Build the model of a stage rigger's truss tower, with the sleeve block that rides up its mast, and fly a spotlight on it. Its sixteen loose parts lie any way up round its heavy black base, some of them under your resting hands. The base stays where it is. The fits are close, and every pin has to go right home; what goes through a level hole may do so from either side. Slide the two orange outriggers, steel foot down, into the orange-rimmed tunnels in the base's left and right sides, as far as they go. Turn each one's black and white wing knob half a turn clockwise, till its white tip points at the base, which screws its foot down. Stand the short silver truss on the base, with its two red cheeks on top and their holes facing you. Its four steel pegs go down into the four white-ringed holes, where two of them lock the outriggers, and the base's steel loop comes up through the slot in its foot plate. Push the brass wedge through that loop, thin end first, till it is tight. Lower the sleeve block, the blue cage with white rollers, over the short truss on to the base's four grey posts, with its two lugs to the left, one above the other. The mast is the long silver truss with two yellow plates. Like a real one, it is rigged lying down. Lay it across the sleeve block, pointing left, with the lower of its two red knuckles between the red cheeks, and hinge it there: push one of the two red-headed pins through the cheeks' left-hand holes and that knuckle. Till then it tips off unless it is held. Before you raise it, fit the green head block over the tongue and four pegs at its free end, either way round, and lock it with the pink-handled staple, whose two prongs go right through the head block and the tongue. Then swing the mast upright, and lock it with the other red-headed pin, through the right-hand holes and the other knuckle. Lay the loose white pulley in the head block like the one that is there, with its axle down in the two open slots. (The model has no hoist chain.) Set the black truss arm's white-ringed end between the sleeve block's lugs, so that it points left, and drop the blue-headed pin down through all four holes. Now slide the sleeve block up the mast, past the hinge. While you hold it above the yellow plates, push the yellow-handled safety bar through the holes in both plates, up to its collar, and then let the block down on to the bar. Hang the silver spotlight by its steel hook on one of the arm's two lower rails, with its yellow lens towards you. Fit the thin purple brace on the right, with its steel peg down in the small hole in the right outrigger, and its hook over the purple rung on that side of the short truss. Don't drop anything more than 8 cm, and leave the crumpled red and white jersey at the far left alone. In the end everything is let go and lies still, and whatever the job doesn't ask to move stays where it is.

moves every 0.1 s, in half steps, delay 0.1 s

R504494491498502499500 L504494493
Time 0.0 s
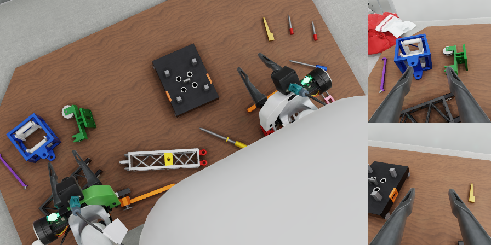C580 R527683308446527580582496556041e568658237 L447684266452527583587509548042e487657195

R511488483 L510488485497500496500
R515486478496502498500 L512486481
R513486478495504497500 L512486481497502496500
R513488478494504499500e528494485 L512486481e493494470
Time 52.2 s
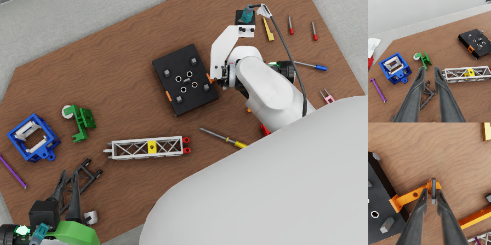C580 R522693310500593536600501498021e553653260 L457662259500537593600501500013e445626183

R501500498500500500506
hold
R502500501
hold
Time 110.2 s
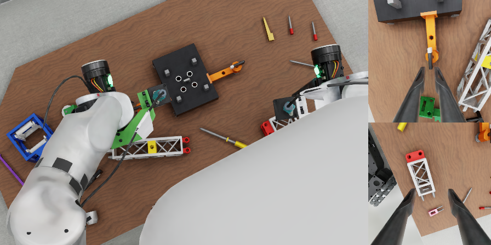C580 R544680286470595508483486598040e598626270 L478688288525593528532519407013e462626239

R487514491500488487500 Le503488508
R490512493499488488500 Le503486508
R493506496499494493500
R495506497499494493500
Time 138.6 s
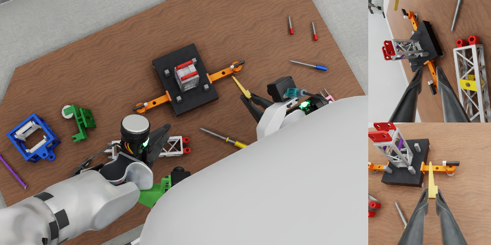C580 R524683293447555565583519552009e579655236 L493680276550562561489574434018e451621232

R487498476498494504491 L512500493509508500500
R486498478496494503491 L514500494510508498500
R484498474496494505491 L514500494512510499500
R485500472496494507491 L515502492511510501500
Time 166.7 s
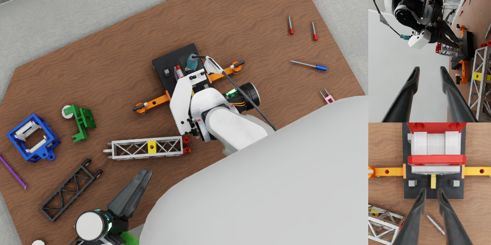C580 R503688294480587545592501539015e551655251 L485669258557495582519598493027e459646188

R507484490 L487498498494488490500
R513488495504498502500 L485500499491486487500
R522488500506494505500 L477498502487480480500
R518494500504496502500 L484498501491486487500
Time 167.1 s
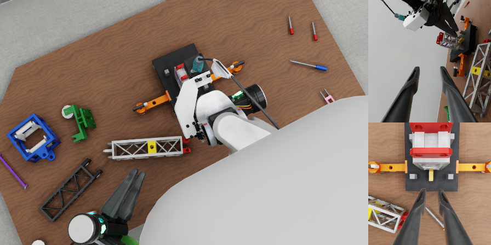C580 R505684293478586547591502541015e554656250 L482669259547495588530595490027e460646186

R517492502504496502500 L485500499491484487500
R521486502506494505500 L478500500486478482500
R518492500505496503500e514504485 L484500501491486487500
R518494500504496502500e512504484 L484500501493486488500
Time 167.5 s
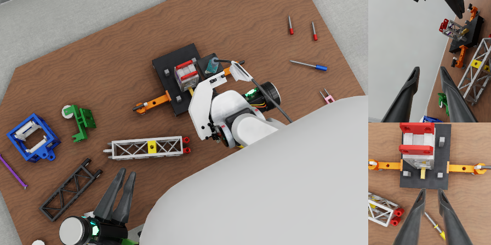C580 R508682294473583549590502544015e559657249 L478669259535498594542590487027e460645183

R520488501505496504500 L477502502488480483500
R517492502505498503500 L484500501491486487500
R517494502505496503500 L486500502491486487500e512504490
R523490503505494504500 L479502503488480483500e514504489
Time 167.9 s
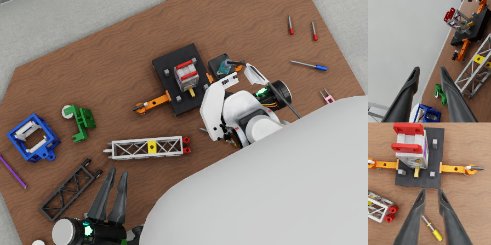C580 R511680294470580552588503547015e562657247 L474669259524501597552584486027e461645182

R522492504505496504500 L484502501492484485500
R522494504505496503500 L483502503492484485500
R525492503505494503500 L478502505488480483500
R521492503505496503500 L483502503491484487500
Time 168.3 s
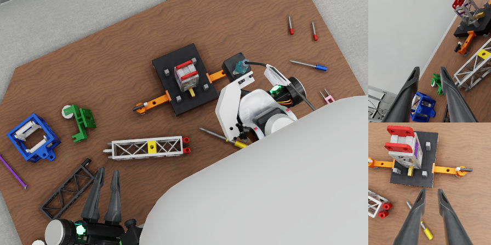C580 R516678295465577554586504550015e567657246 L470670260511507599563577488027e463646180

R521492503505496503500 L486504502492486485500
R524492505505494504500 L480504504489482481500
R522494504505496503500 L483502503491484487500
R522494504505496503500 L485504504491484487500
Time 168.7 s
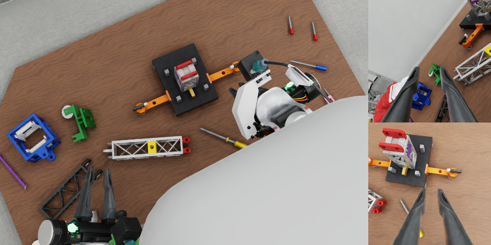C580 R520676296461573555584504554015e572657246 L466671260500513599572568491027e464646180

R524492505505496504500 L480506504490482484500
R523494507505496503500 L482504505492484485500
R524494505505496503500 L484504505492484485500
R526492506505496503500 L481504506490482484500
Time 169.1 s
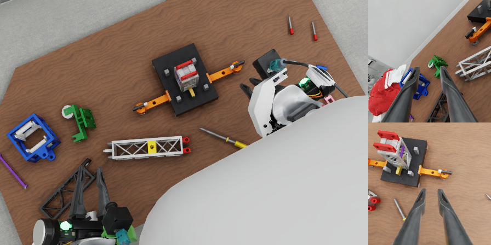C580 R524674297457570557582505557015e577656245 L462672261490521597580560496027e465647180

R524494505505496503500 L482504505491484487500
R524494505505496503500 L482504505492484485500
R526492506505494504500 L481506506491482482500
R522494506505496503500 L484504505492484485500
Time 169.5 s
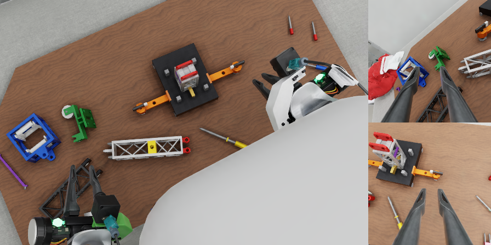C580 R529672299453566558580505560015e582654244 L458673262480530593587550502027e466648181

R524494505505496503500 L484504505491484487500
R526494506505494504500 L481506506490482484500
R523494507505496503500 L483506507492484485500
R523496507505496503500 L483508507492484485500
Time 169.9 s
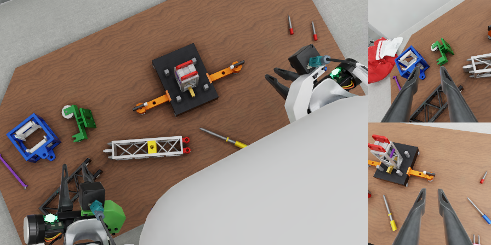C580 R534670300448562559578505563015e586652243 L455675263473539588591540510027e467649183

R526494506505496503500 L481510506490482484500
R526496506504496502500 L484508505491484487500
R524494505504496502500 L484508505491484487500
R526494506505496503500 L481510506490482484500
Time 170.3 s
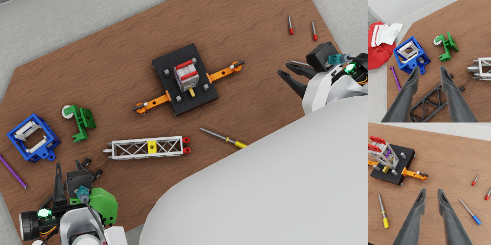C580 R539669302445558560576504565015e590650242 L452677264468549581593531518027e468651186

R523496507505496503500 L481508506492482485500
R523496507504496502500 L484510505492482485500
R526494506505494503500 L484512505490482484500
R524494505505496503500 L484510505492484485500
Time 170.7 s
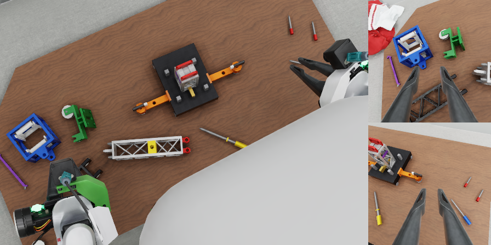C580 R543667303441553561573504568015e593648241 L448680264464558573593522528027e468652190

R524496505504496502500 L483510507492484485500
R525494508505496504500 L483512507490482484500
R523494507505496503500 L484510505491482487500
R522496504504496502500 L487512505493484488500
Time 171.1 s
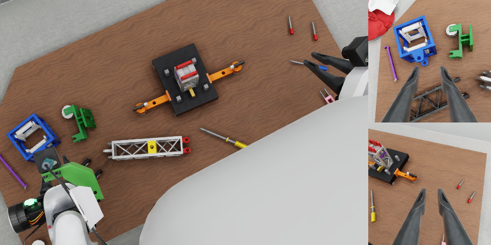C580 R548665305437549561571503571015e596646240 L445682265462567564591515538027e468653195

R520496505504496502500 L488512505493486488500
R518496504504496502500 L488510505493486488500
R516496503504498502500 L489508504495488488500
R516498503504498502500 L491508505494490490500
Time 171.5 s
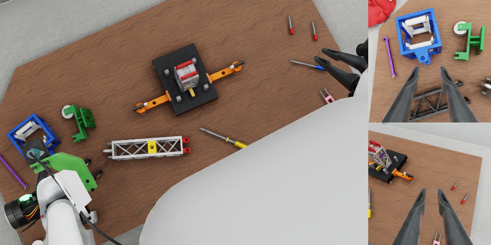C580 R552664306435545560569502573015e598644240 L442685266463574556588509547027e468654199

R514498503 L491508505494490490500
R512498503502498501500 L494506504495490491500
R510498503 L495506502496490494500
R511498501502498501500 L494506504496492494500
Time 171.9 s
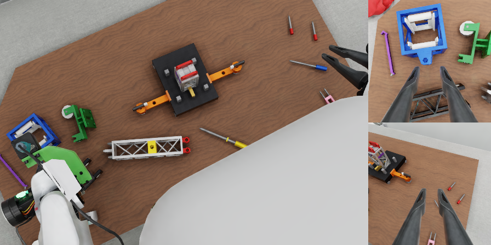C580 R554663306433543560567502574015e599643240 L441687267464578550585506552027e468653202

R511498501 L494506504496494494500
R508498502500498500500 L495504502498494495500
R506498501502498501500 L497504501498494495500
R506500501 L497504501497494496500
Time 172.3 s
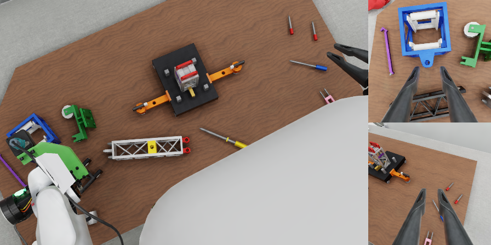C580 R556663307432541560566501575015e599642240 L440688267465581547583504556027e468653204

R506500501 L496504503497494496500
R506500501500498500500 L496504503497496496500
R506500501 L496502503498496495500
R506500501502498501500e513486506 L497504501498496495500
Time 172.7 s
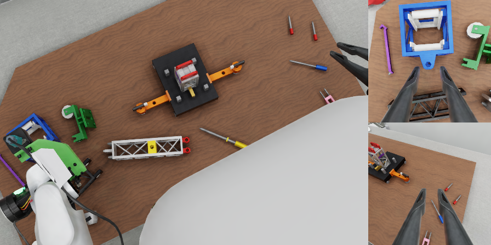C580 R557662307431541560566501575015e600642240 L439689267465583544581503558027e468653206

R506498501e513484506 L497504501497494496500
R506502501 L497504501497494496500
R507500504 L496502503497496496500
R506498501502498501500 L495504502498496495500
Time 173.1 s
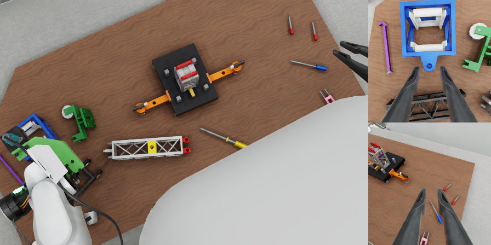C580 R558662307430539559565501576015e601640241 L439690267466584542579502561027e468653207

R506498501 L496504503498494495500
R506502501 L497504501497496496500
R504500500e511488505
Re509488504
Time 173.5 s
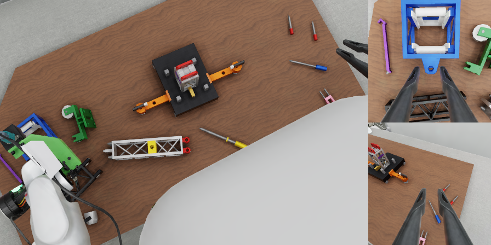C580 R559661308429538559564501576015e602639241 L438690267467586540578501563027e467653208

hold
hold
hold
L496510505
L491520509
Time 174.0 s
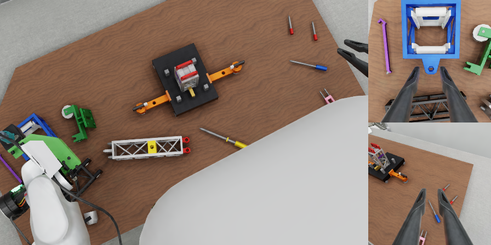C580 R559661308429538559564500577015e603638242 L438691268467586539578501563027e467653209

L495518511
L495516511
L495518511
L496514509
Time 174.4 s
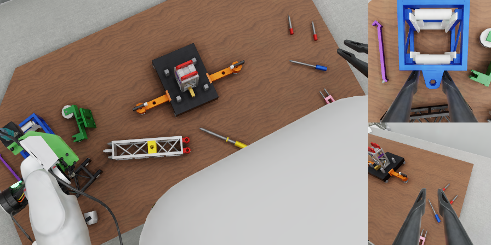C580 R560661308429539559564500577015e603638242 L436695269467586539577501563027e467652212

L498510508
L499508506
L500504504
hold
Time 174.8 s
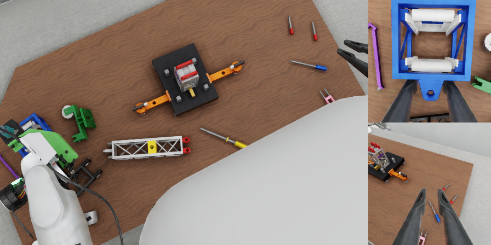C580 R560661308429539559564500577015e603638242 L435697270467586539577501563027e467651214

L502500501500500500473
L502500501500500500473
L502500501500500500481
L502500501500500500481
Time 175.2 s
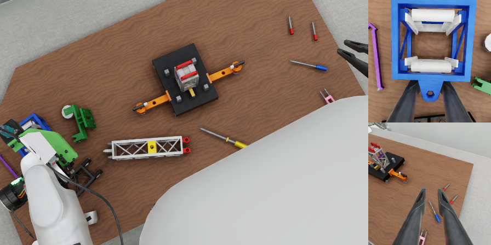C580 R560661308429539559564500577015e603638242 L435697271467586539577501564020e467651214

L502500501500500500481
L500492500
L500484500
L496476498
L496472498
L496472498
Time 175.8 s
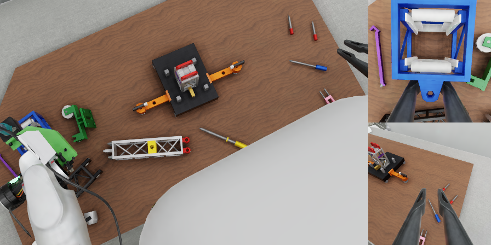C580 R560661308429539559564500577015e603638242 L436693271468586539577500563020e467651213

L496472498
L496478498
L496488498
L497496496
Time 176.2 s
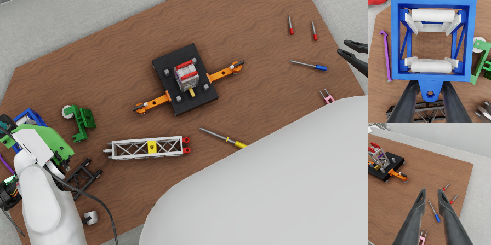C580 R560661308429539559564500577015e603638242 L436689271468586539577500563020e466651212

L496500498
L496500498
hold
hold
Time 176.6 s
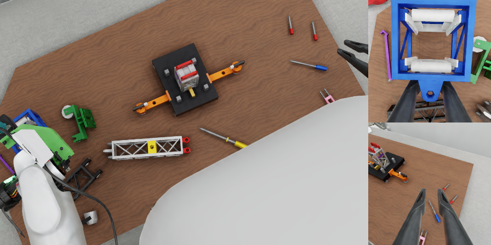C580 R560661308429539559564500577015e603638242 L436688271468586539577500563020e466651212

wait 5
R497500496506496501500 L504496500500504500490
R495500493513490502500 L509494500502510501490
R489502486521486502500 L512494499502512501490
R485500481529482501500 L514494498501512498490
R483502480528480502500e507490504 L521492499501516498490
